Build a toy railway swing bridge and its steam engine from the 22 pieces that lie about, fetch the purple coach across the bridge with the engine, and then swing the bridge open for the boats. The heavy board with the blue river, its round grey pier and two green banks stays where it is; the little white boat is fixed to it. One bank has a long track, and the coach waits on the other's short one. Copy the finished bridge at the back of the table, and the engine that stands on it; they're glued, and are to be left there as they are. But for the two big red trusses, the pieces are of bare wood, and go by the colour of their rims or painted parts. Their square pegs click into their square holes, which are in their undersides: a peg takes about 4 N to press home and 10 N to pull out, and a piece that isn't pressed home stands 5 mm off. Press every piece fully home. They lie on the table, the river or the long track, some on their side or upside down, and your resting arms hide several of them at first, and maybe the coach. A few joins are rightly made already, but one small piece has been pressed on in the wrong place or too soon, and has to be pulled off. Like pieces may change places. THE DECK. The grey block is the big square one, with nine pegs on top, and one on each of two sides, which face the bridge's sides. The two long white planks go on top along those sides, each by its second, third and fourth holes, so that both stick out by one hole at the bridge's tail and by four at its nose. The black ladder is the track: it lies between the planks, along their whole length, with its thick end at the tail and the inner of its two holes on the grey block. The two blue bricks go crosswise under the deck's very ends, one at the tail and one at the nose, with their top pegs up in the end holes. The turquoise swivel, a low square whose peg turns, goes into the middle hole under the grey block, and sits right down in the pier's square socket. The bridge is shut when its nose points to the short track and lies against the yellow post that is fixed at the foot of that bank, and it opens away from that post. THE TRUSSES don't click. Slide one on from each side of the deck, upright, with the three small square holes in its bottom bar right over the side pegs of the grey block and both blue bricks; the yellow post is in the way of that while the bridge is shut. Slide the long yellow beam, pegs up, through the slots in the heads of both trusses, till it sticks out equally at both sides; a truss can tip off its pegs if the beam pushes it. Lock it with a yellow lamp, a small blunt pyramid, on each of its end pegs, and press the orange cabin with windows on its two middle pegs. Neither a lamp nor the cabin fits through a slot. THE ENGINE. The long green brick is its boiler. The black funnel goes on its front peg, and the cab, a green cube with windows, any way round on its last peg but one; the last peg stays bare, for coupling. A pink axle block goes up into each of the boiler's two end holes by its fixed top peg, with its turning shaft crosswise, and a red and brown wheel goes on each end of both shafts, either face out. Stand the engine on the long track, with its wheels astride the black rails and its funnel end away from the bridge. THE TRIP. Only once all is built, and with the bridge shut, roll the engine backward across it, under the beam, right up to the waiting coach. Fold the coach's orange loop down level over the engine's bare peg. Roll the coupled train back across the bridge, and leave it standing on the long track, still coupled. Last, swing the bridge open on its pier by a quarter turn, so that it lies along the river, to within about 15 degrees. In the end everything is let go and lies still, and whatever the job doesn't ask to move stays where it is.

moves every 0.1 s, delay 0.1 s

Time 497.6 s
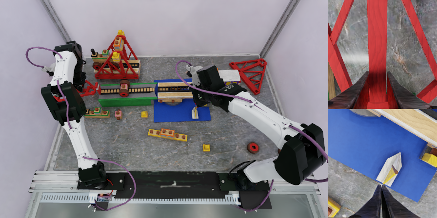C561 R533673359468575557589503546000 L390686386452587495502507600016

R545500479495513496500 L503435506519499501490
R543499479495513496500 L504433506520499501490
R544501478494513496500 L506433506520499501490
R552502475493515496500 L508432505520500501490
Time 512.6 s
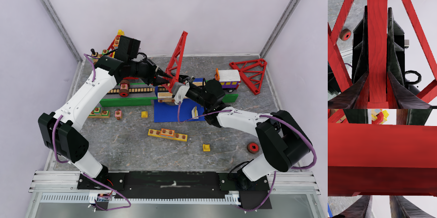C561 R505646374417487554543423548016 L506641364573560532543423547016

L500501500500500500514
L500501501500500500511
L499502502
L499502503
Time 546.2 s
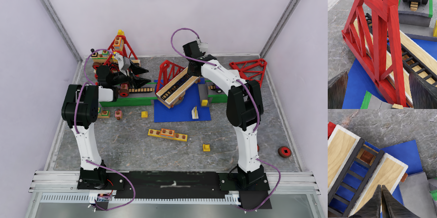C561 R540686412517571569597501475000 L482669396597491524524501403059

hold
R505494490
R510491483
R512488479
R511483482502499501500
R508477490506499502500
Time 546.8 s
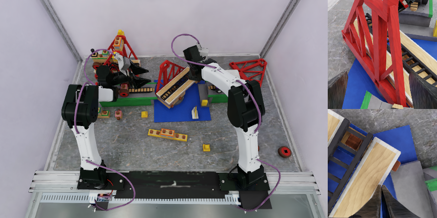C561 R542691407519574565597497475000 L482669396597491524524501403059

R506481494506499502500
R505487496505499502500
R504490497504499502500
R505490496504499502500
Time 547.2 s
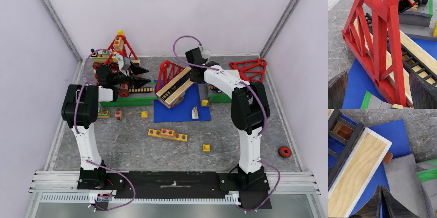C561 R544691404519573566597498475000 L482669396597491524524501403059

R504487496504499502500
R503484497505499502500
R502481499505499503500
R501480499505499503500
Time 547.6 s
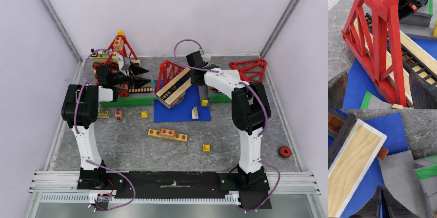C561 R545694403519573565597497475000 L482669396597491524524501403059

R501480500505499503500
R501480500504499502500
R501480500504499502500
R501481500504499502500
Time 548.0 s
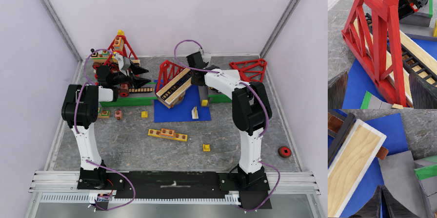C561 R545694403519573566597498475000 L482669396597491524524501403059

R501482500503500502500
R500488500
R499497500
R499503499
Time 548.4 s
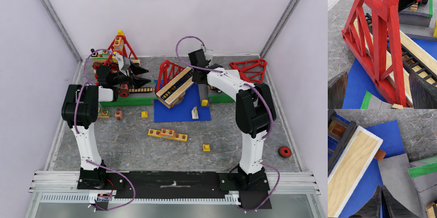C561 R545688403518570569597500475000 L482669396597491524524501403059

R499504499
R499504499
R499504499
R499504499
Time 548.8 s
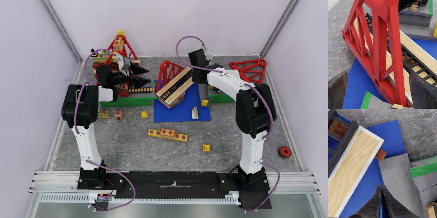C561 R545688403517570569597501475000 L482669396597491524524501403059

R500504499
R500504499
R500504500
R500503500
R499503500
R499503501
R499502501
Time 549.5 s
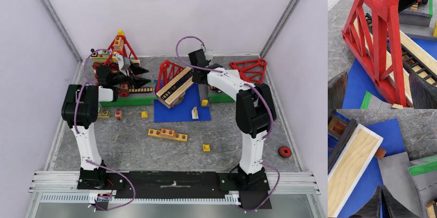C561 R545689402517571569597500476000 L482669395597491524524501403059

R499502501
R499502501
hold
hold
hold
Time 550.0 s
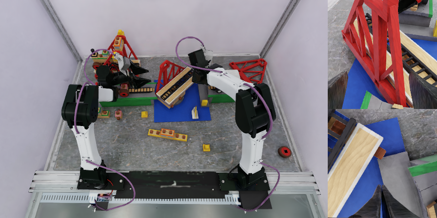C561 R545689403517571568597500476000 L482669395597491524524501403059

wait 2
R500510501
R500520501
R499528501500499500500
R498535500
R496528499
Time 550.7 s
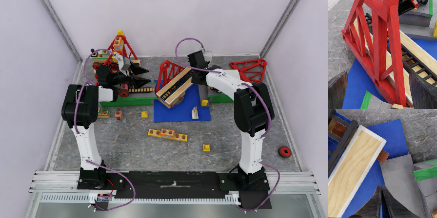C561 R545693403517571568597500476000 L482669395597491524524501403059

R494518501
R493508503
R492503505
R490498511502498501500
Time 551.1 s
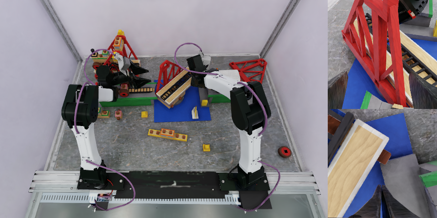C561 R545699404518572567597499476000 L482669395597491524524501403059

R488494516502497501500
R487492517502495501500
R487493514501494500500
R489496511500494500500
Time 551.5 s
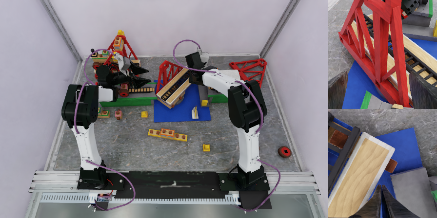C561 R542697409516571569597501476000 L482669395597491524524501403059

R490498508499494499500
R492499504499495499500
R493501503499495499500
R492503502499495499500
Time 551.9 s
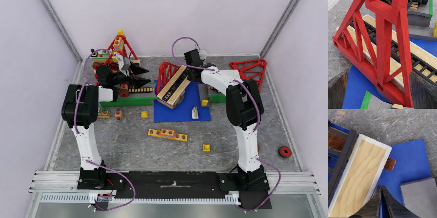C561 R540696412514571570598502479000 L482669395597491524524501403059

R490504504499494499500
R489505505499494499500
R490504503499494499500
R491504501499495499500
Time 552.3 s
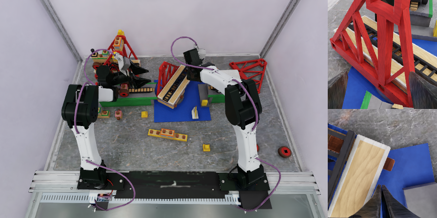C561 R539697413513571570598501481000 L482669395597491524524501403059

R493503499500496499500
R493502498500496500500
R493502498500496500500
R493502498500496500500
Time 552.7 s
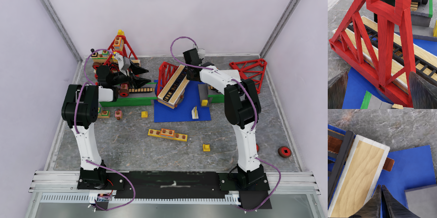C561 R539697414512571570598501482000 L482669395597491524524501403059

R493502498500497500500
R494502498
R495502498
R497502499
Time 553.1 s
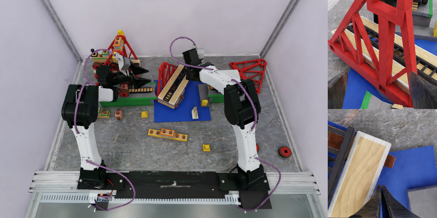C561 R537697413511571570599501484000 L482669395597491524524501403059

R500502499
R503502499
R503502499
R503502499
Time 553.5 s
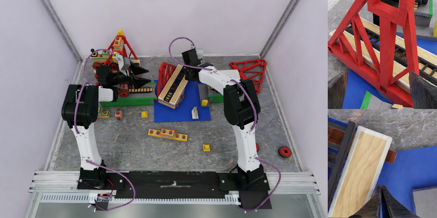C561 R536697413510571570599501485000 L482669395597491524524501403059

R503501500
R503500500
R503500500
R503500500
R503500500
R502500500
R502500500
R502500500
R502500500
R502500500
R502500500
R502500500
R506500499
R510500498
R513493496
R513483497
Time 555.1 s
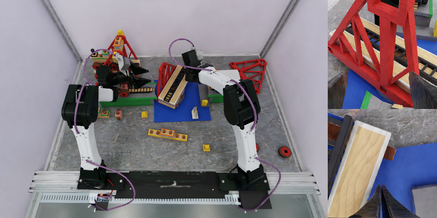C561 R537699412510572569599500485000 L482669395597491524524501403059

R510461500
R507442501503500501500
R502443501504499501500
R499445505506499502500
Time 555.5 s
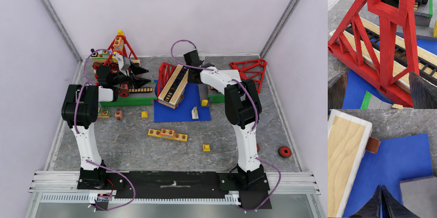C561 R540699410513574566599498484000 L482669395597491524524501403059

R500457503506499502500
R500468502504499501500
R500472502504499501500
R500471503505499502500
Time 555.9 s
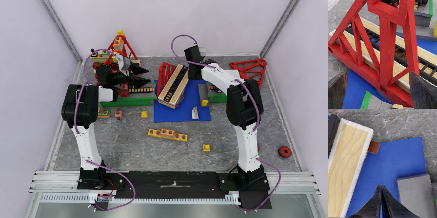C561 R540694411512574566599498484000 L482669395597491524524501403059

R499472504506499502500
R499476504505499502500
R499485504503499501500
R499497503
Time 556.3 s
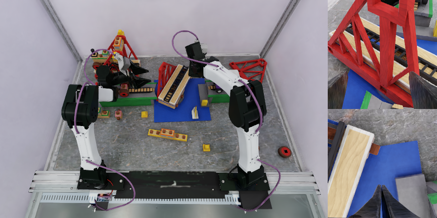C561 R540686411511571570599500484000 L482669395597491524524501403059

R500506500
R501510498
R501510498
R501510499
R500509498
R500509498
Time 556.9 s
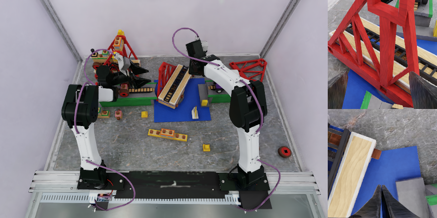C561 R540684412510570571599501485000 L482669395597491524524501403059

R500509498
R500509498
R499509498
R500508499
R500508499
R500508499
R500506499
R500504499
